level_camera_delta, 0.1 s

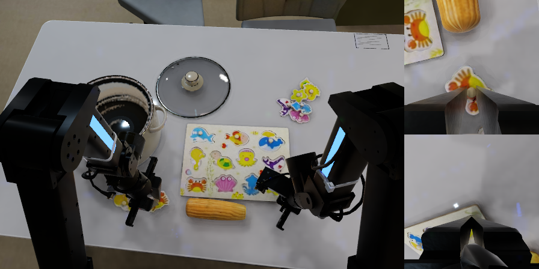R 173 827 241, -10 95 29, -54 19 -82, 0. L -162 802 226, 25 96 -8, -29 0 -96, 11. Camera 850, -5 89 46, 100 6 0

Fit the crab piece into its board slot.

R504505487494500499500 L501499503500500500489
